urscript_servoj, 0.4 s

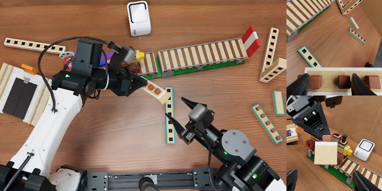R joints 43 22 23 -11 -1 -6, 192 -69 274, 72 68 -14, 69 -72 11, 57. L joints -15 81 63 -37 48 0, 290 32 242, 16 -83 -53, -61 -51 61, 45. Camera 22 33 910, 31 -2 -95, -3 -100 1
servoj([0.7575, 0.3886, 0.3985, -0.1894, -0.0104, -0.1031]) # right
rq_move(113) # right
servoj([-0.2657, 1.4151, 1.1054, -0.6439, 0.8398, -0.0023]) # left
rq_move(144) # left

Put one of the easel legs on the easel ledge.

rq_move(112) # right
servoj([-0.2655, 1.4202, 1.1041, -0.6300, 0.8440, -0.0102]) # left
rq_move(255) # left
